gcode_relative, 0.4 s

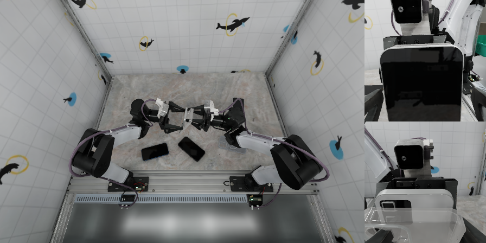R 247 -4 263, 16 98 12, 99 -16 1, 52. L 236 26 247, -17 -98 3, -98 17 -3, 87. Camera -120 2 852, 49 3 -87, 0 -100 -4

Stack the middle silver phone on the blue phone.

T1 G91 G1 X-0.2 Y-0.1 Z0.4 A0.0 B0.0 C0.0 S11.3
T2 G91 G1 X-0.3 Y0.1 Z-0.1 A0.0 B0.0 C0.0 S88.3
